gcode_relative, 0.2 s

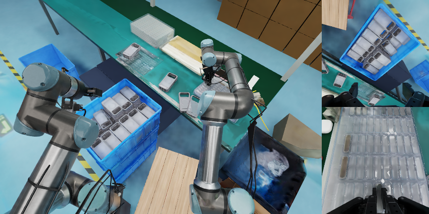R 787 -303 57, -23 -25 -94, -73 68 0, 13. L 373 356 420, 48 -2 -88, 2 100 -1, 88. Camera -82 48 1039, 55 0 -84, 3 -100 3

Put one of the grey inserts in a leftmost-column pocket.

T1 G91 G1 X0.1 Y0.2 Z-0.6 A0.0 B0.0 C0.0 S13.4
